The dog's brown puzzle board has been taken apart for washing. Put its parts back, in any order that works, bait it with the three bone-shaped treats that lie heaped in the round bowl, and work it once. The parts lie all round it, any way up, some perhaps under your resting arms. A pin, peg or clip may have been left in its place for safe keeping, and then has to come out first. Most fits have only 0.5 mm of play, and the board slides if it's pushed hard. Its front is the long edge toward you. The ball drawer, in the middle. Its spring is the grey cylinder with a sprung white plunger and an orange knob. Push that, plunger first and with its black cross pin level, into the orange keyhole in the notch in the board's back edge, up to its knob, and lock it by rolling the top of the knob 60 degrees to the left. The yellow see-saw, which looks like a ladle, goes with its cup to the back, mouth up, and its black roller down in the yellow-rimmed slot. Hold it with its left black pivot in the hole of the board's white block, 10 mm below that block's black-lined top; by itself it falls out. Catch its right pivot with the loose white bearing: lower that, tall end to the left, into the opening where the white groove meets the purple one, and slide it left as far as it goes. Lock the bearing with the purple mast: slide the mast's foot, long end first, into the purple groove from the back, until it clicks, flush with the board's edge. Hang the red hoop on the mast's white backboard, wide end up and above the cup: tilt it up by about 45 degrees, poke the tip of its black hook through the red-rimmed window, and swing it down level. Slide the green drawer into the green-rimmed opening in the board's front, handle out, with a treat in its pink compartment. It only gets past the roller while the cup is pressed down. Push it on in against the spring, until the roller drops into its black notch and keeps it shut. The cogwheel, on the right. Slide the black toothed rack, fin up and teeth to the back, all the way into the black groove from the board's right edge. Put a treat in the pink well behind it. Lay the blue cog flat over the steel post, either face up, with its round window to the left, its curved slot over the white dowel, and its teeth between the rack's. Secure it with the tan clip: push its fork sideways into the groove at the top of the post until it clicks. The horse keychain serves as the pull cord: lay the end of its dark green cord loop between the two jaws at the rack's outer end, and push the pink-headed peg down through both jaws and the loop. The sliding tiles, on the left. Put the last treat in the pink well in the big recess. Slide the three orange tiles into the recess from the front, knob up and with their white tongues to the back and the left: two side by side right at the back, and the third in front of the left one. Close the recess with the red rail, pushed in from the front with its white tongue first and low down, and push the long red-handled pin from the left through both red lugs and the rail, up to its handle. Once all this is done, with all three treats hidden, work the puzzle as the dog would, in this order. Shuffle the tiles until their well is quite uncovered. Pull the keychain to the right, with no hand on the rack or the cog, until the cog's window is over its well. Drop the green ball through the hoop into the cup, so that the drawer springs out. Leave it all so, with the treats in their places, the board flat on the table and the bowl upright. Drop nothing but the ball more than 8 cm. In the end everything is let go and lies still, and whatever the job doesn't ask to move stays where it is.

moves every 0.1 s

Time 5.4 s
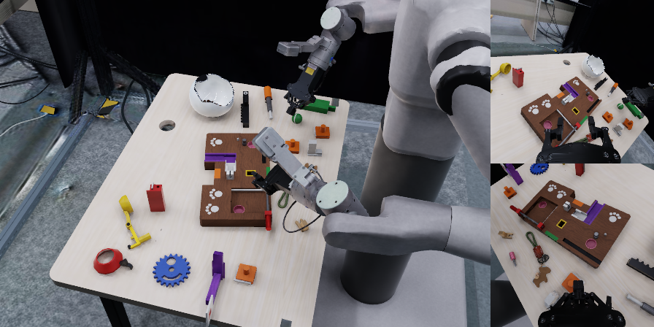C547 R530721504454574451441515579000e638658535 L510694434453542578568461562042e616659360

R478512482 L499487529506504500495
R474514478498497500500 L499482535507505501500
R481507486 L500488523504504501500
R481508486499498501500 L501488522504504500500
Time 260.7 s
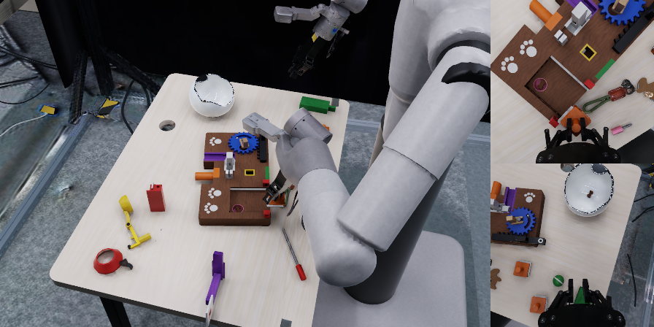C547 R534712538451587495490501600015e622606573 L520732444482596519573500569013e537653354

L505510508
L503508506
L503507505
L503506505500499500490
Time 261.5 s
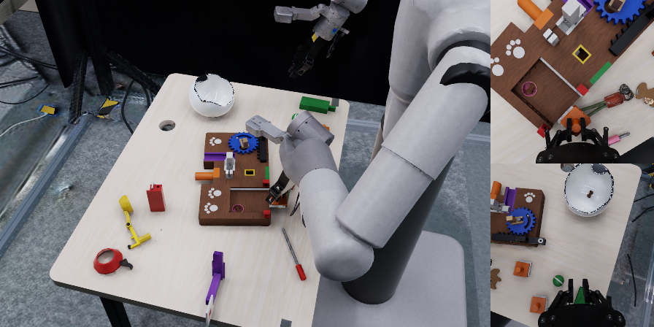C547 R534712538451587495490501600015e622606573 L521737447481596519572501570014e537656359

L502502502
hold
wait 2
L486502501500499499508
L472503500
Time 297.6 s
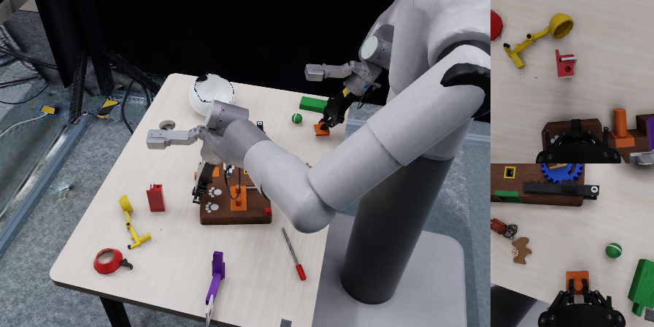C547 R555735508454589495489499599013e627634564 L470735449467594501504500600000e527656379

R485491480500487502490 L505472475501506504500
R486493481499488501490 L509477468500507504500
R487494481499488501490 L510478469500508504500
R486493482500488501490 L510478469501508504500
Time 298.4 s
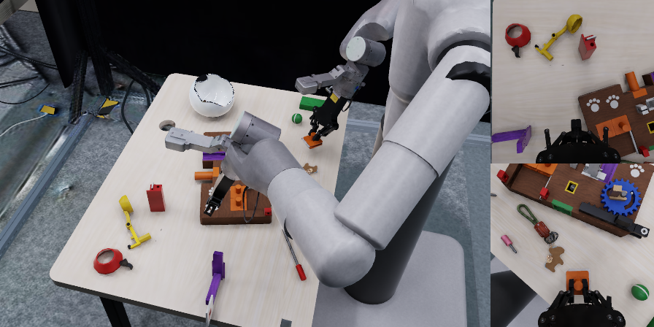C547 R547731493458588478455500589013e620639563 L481719427462592512527498596000e534642347

R486495482499488501490 L512484465500508504500
R486496482499487501490e489510495 L513485465500508504500
R486496483500487502490e489511495 L513487464500508504500
R486497482500489501490 L513489464500509504500
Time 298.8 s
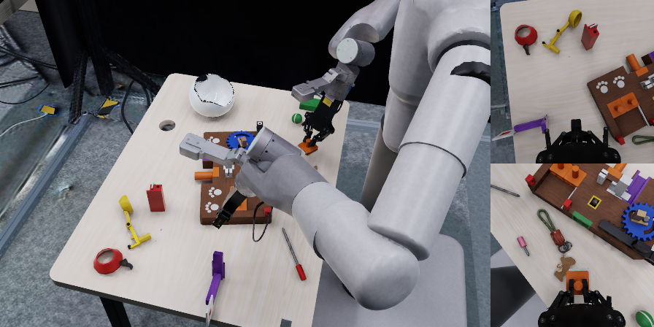C547 R543730487462588471441501581013e616642561 L487715417460590519538498593000e541632335

R487498481500488501490 L514491463499509504500
R486497481499488501490 L514492463499508504500
R486498483499488501490 L514494463500508504500
R485498483500488501490 L514495462500508503500
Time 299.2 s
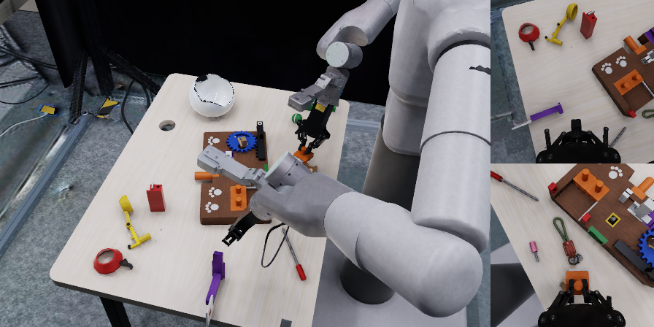C547 R539730479468588464426501568013e607646560 L495712403460588526552498586000e552616325

R486499483500488501490 L515496462499508503500
R484499478500485502490 L507497475499505503500
R482501475500482502490 L501498488
R480501472499481501490 L496497498
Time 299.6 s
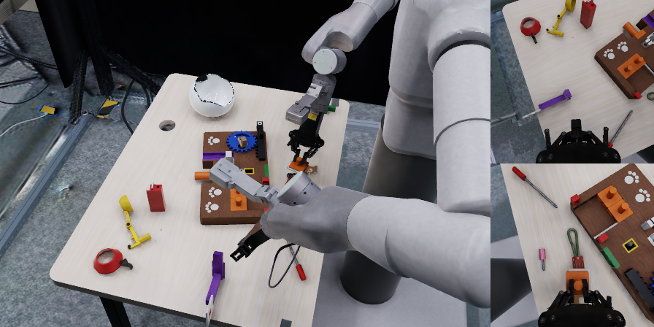C547 R535731470478588457413502549013e596648557 L498712395460587528557499582000e558607322

R479501473499482501490 L495497499
R479502474500482502490 L495497499
R479503473500481502490 L495497499
R481504475500483502490 L495497499
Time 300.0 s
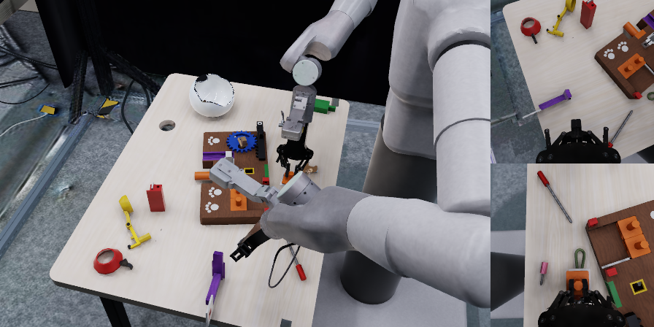C547 R529734459489587452403502525013e581649551 L498712395460587528557499582000e558607322

R482503479500486502490e472503481 L496497499
R487502483500488501490e479503483 L497498499
R492500489499494500490 L498499499
R493500491500495501490
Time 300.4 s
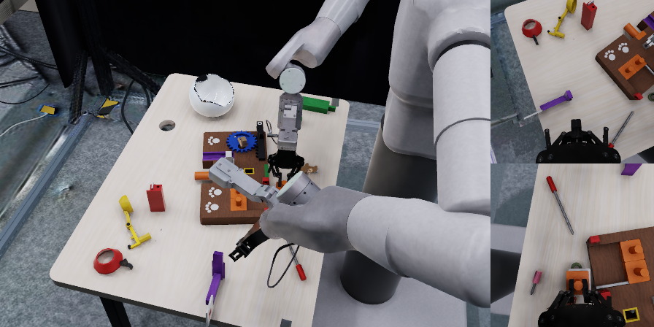C547 R525735454495587451401501512013e573649545 L498712395459587528557500582000e558607322

R495502492500494500490
R494501490500494500490
R493501493500495501490
R495500494500496501490
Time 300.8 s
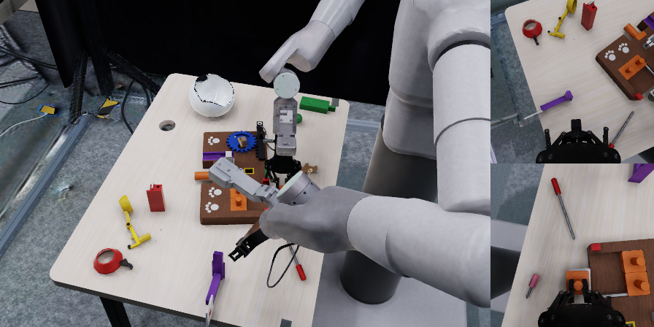C547 R524736451498587451400501505013e569649542 L498711395459587528557500582000e558607322

R496500495500497500490
R496500495499497500490
R496500495500497501490
R497501496500497501490
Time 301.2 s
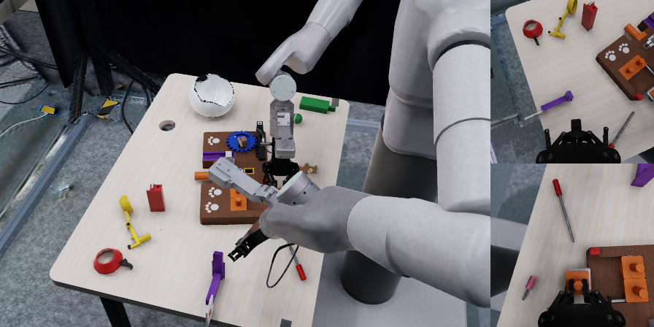C547 R522736449500587450400501500014e567649540 L497711395459587528557500582000e558607322

R498500497
R498500499
hold
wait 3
R486500500501499500508
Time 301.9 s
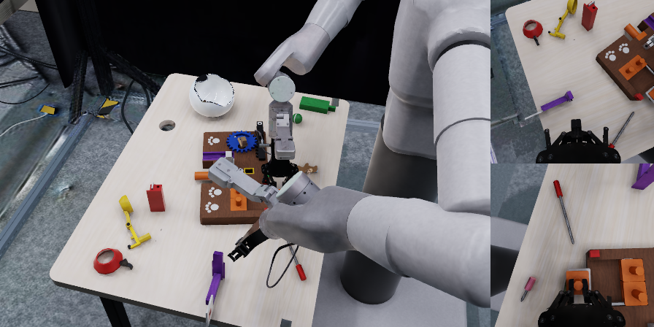C547 R522736449501587450400501499014e565649539 L497711395459587528557500582000e558607322

R474501501502499500500
R477500500
R484500498
R486501496501499500500
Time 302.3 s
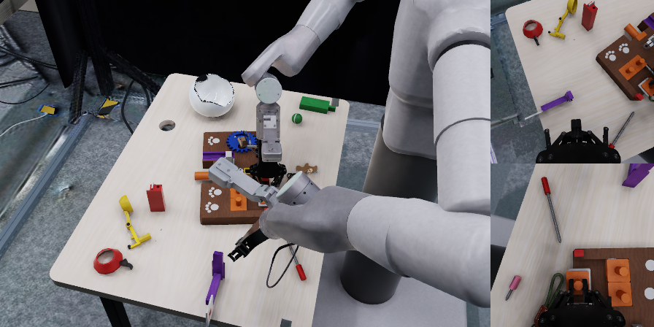C547 R514737449502588452400501498014e561648535 L497711395459587528557500582000e558607322

R485501494
R487500492
R493501491
R496500490
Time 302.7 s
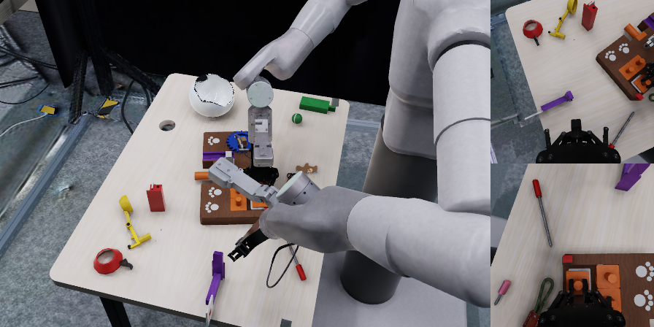C547 R510737446502588453400501497014e558648531 L497711395459587528557500582000e558607322

R497500491
R497500492
R498500495
R497500498
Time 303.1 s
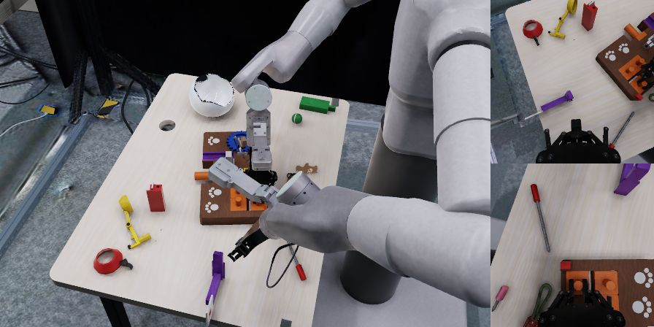C547 R509737443502588453400501497014e557648528 L497711395459587528557500582000e558607322

R495500499
R494500499
R495500500
R495500500
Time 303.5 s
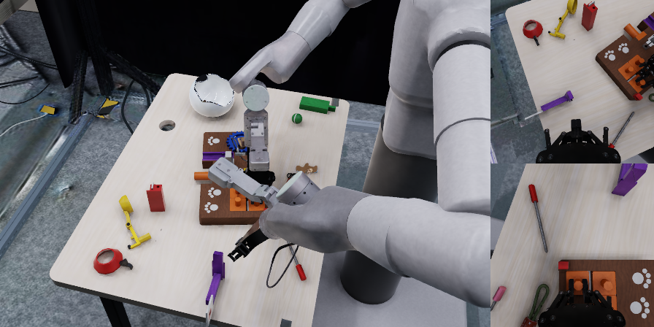C547 R508738443502588453400501497014e556648527 L497711395459587528557500582000e558607322

R494500500
R494500500
R497500500
hold
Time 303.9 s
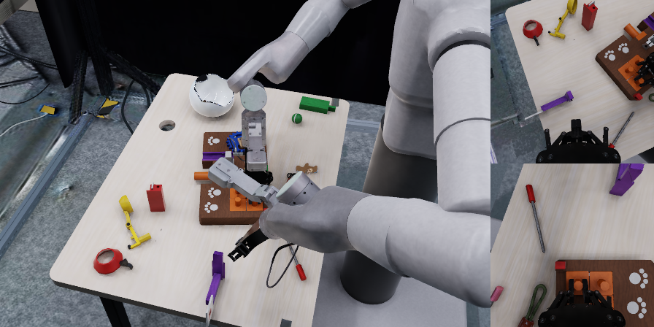C547 R507738443502588453400501497014e556648527 L497711395459587528557500582000e558607322

hold
hold
R499500500500501500514
R499500500500501500514
R500500500500500500510
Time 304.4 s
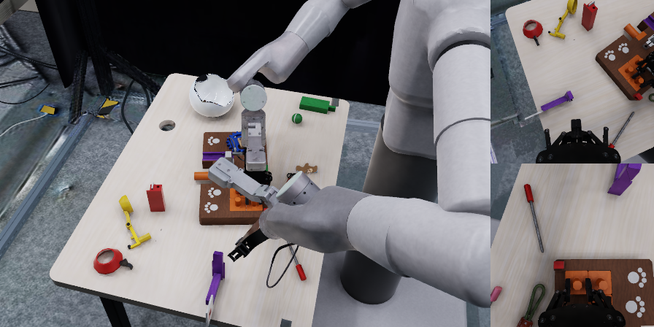C547 R506738443501588453400500498026e556648527 L497711395459587528557500582000e558607322

R501500499
hold
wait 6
R501487506
R500473512
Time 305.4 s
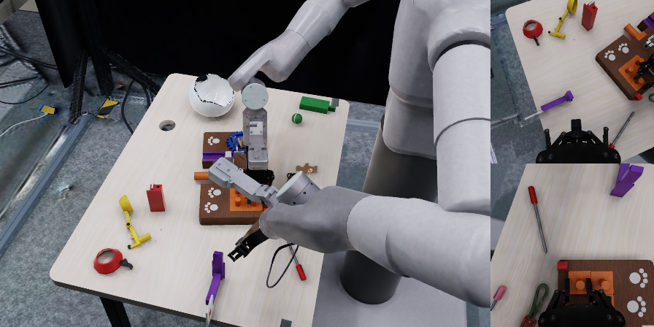C547 R507736443502588453400501497026e556647527 L497711395459587528557500582000e558607322

R506473522502506500500
R515480527505512500500
R517490519504509499500
R521498517505509499508
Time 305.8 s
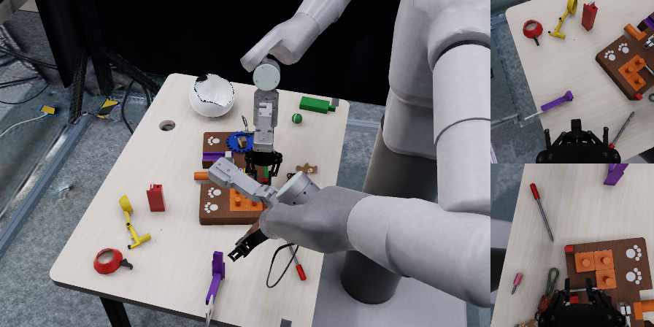C547 R512728452496591458400501510028e561645538 L497711395459587528557500582000e558607322

R526502520507513499508
R523502515505509498505
R523505514504509498500
R520507516505511499500
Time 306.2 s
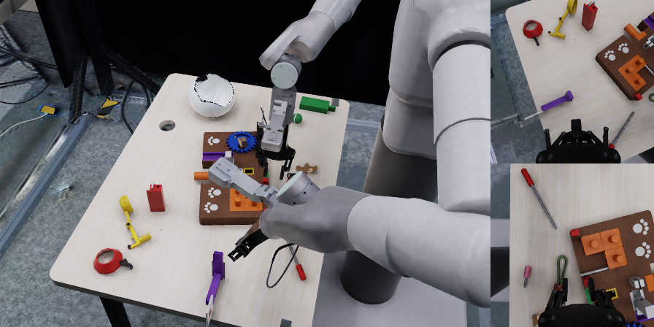C547 R520729458491594467403500525034e568648542 L497711395459587528557500582000e558607322

R525509515505510498500
R520508512504508498500
R516508510503507499500
R513507508502506499500
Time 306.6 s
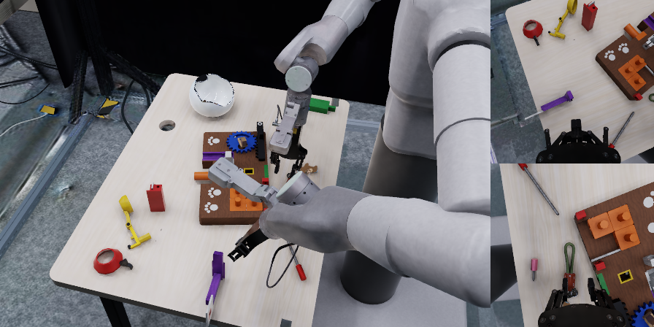C547 R527732463489596474406499535034e576653544 L497711395459587528557500582000e558607322

R511506507502504499500
R508505506501503499500
R506504505501503499500
R505503505501503499500
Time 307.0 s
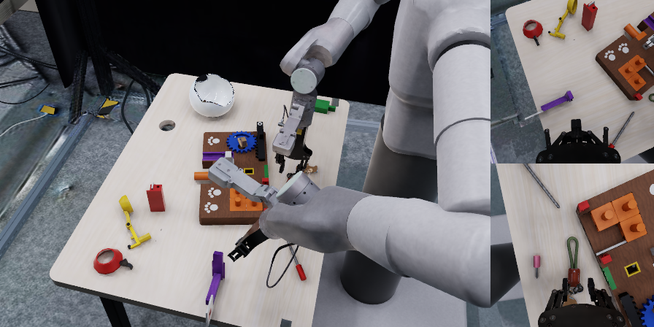C547 R529733464489596476408499539034e579654544 L497711395459587528557500582000e558607322

R505503504501502499500
R505503505501502500500
R505503505501502500500
R504502504501502499500
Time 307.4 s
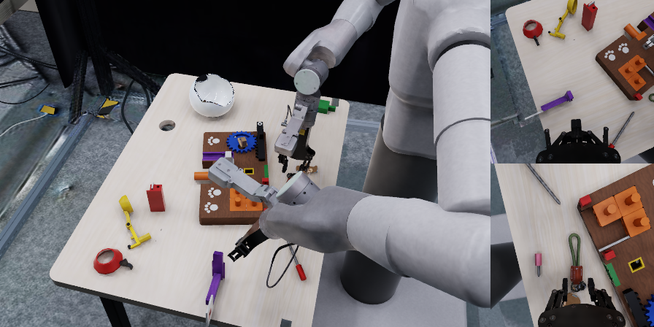C547 R531734465489597478409499541034e581655544 L497711395459587528557500582000e558607322

R502501503
hold
hold
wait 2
R499509499
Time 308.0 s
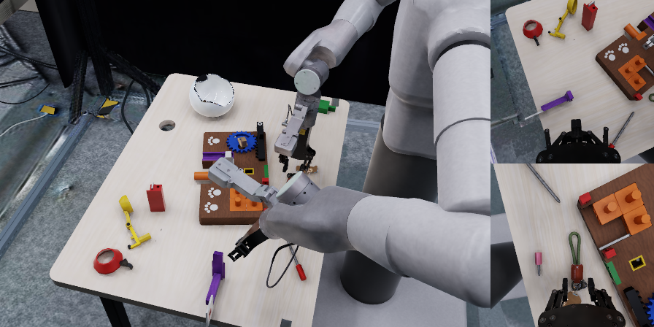C547 R531735466489597478409499542034e582656544 L497711395459587528557500582000e558607322

R498516498499501500500
R499518497
R500515498
R500509498
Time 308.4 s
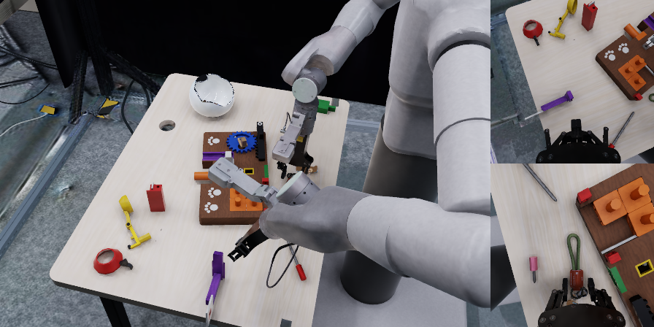C547 R531741465489597477410499543034e582657542 L497711395459587528557500582000e558607322

R499507498
R499507498
R500507498
R500507498
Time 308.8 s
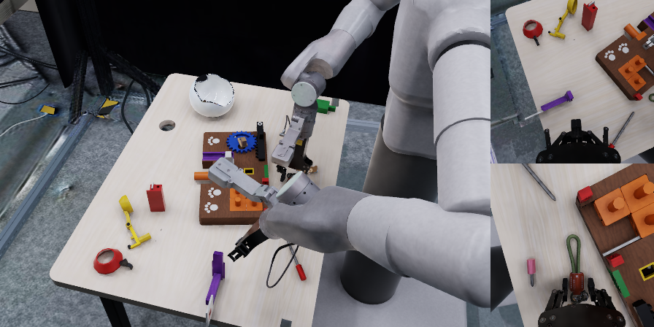C547 R530743465489597477410499543034e582658541 L497711395459587528557500582000e558607322

R500506498
R500504499e495497501
R500504498e494497501
R497504500
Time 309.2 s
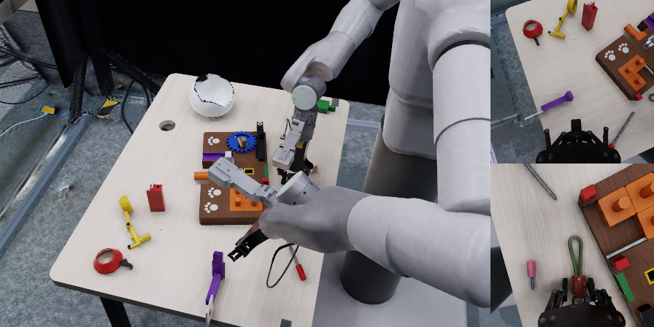C547 R531745464489597477410500543034e581658541 L497711395459587528557500582000e558607322

R497503500
R499501499499500500467
R499500499499500500467
R499500500500500500478
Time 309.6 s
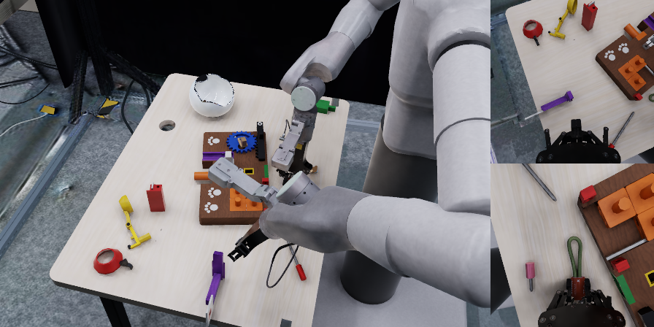C547 R530745464489597477410500543021e580657541 L497711395459587528557500582000e558607322

R499500501500500500480
R499500501500500500480
R499500500500500500480
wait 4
R498487503
R497475506
R492477519499497501490
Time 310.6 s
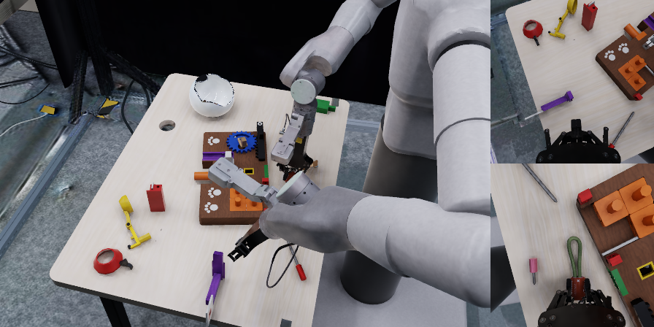C547 R530741465489597477410501543021e580656542 L497711395459587528557500582000e558607322

R490486531499496501490
R488491542500496501490
R491494529500497501490
R491494529500497501490
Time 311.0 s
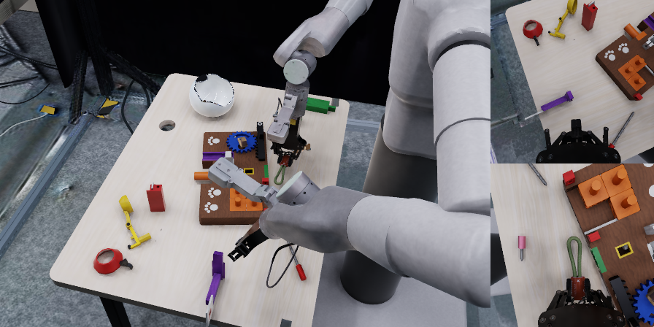C547 R527736476491596473407502537021e580647552 L497711395459587528557500582000e558607322

R492493531499496501490
R488493541500496501490
R491495530
R491495530501498501490
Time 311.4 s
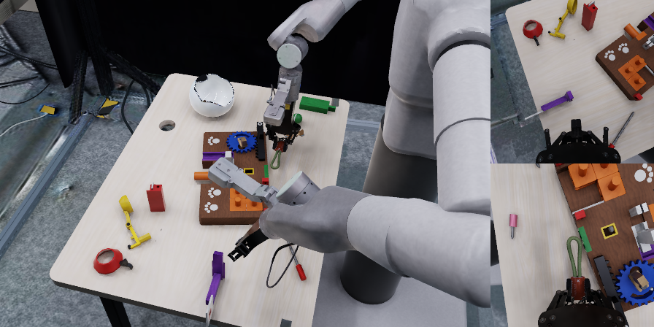C547 R524734487492595471405502532021e580640558 L497711395459587528557500582000e558607322

R492494532499496501490
R489493541500496501490
R491495531
R492495529500498501490
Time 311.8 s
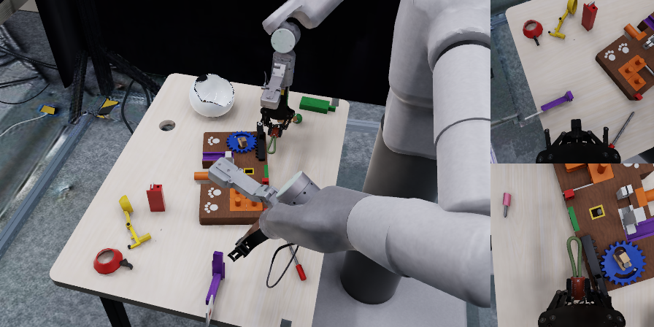C547 R521731499493595469404502527021e582634563 L497711395459587528557500582000e558607322

R493495532499496500490
R489495542500496500490
R491496529
R492498529500498501490
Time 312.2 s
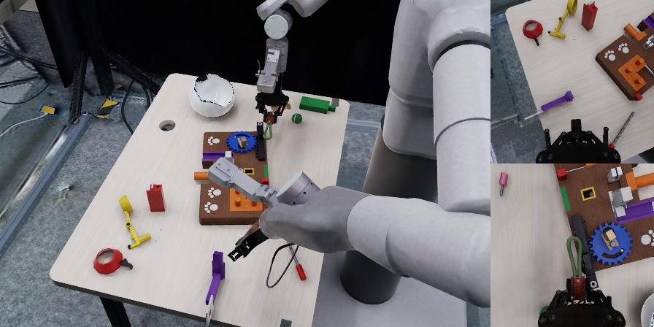C547 R518730510494594467402502522021e583630565 L497711395459587528557500582000e558607322

R493499532499496500490
R490500542500496500490
R492500528
R493505527500498501490e501504499
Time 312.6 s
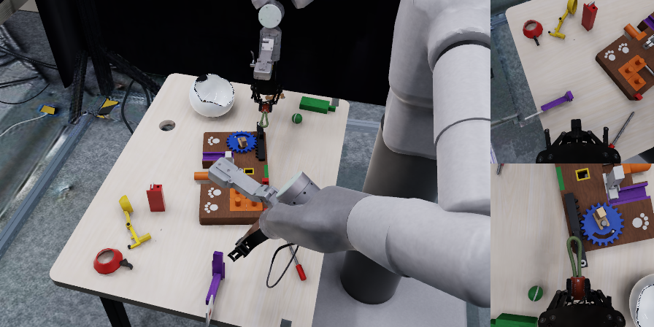C547 R515730522496594465401502516021e583628566 L497711395459587528557500582000e558607322

R493510530499496500490e499507496
R493513533499497500490
R495510523
R497512516500499500490
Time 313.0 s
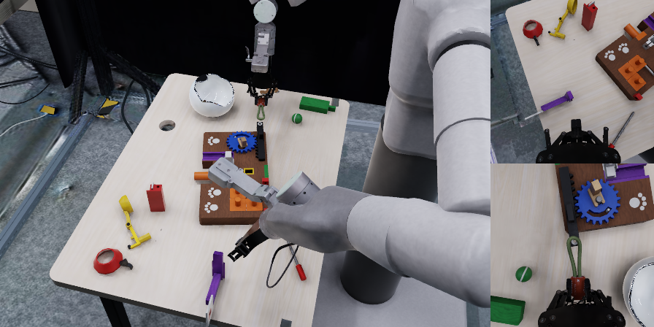C547 R513733533497593464401501512021e582630564 L497711395459587528557500582000e558607322

R498514511500498499490
R499515509
R500513506
R501510505499499500490
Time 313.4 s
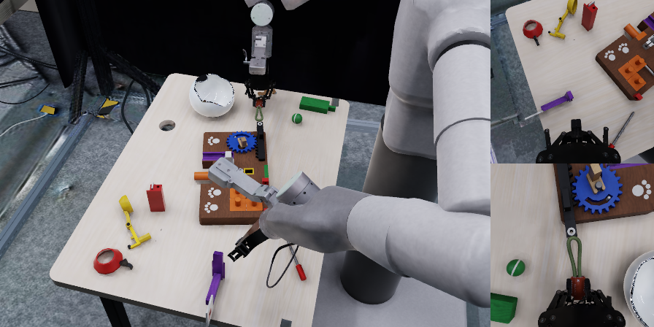C547 R512738536498593463401502511021e579632562 L497711395459587528557500582000e558607322

R501508504
R500507504
R500506502
R501506502
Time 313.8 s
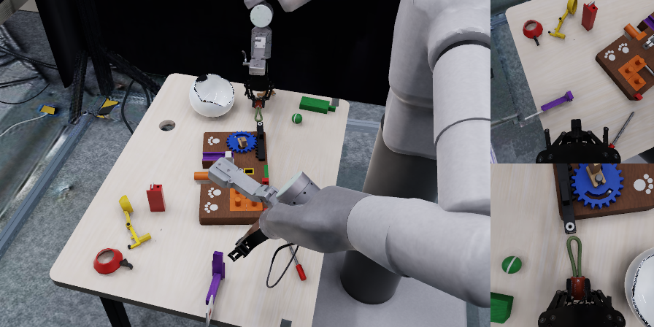C547 R511740538497593463401501510021e578634561 L497711395459587528557500582000e558607322

R501506502500499500490
R501506502
R501505502
R502503501
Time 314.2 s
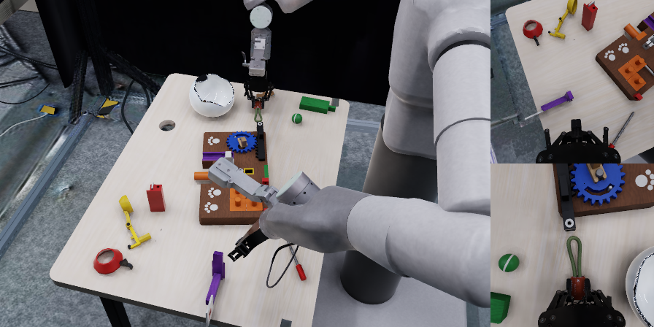C547 R511741539497593463401501510021e577634560 L497711395459587528557500582000e558607322

R502502500
R502502499
R502502499
R502502499
R502502499
R502501499
R501501500
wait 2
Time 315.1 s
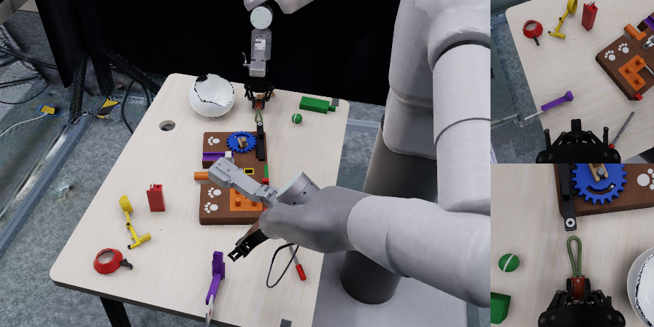C547 R511742539498593463400501510021e577635560 L497711395459587528557500582000e558607323

hold
hold
L506501514501500499500
L512502528501500498500
L517502539503501497500
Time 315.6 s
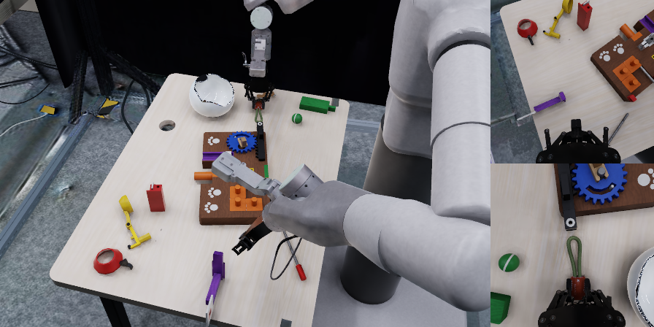C547 R511742539498593463400501510021e577635560 L500712401460587528556499583000e556610323

L511500527503501499500
L511501525502500499500
L514504529501500498500
L519505539503501497500
